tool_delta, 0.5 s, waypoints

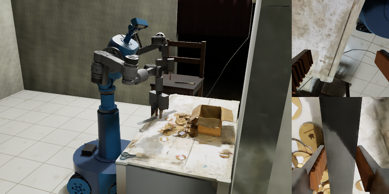R 80 738 1674, 0 100 0, -67 0 74, 29. L 147 624 2116, 5 100 -2, -100 5 1, 64. Base. Head -23 60. Camera 841, 0 34 94, 100 0 0

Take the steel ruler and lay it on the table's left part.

R408585507500500453471 L591520557494498521498 B500500500 E500500
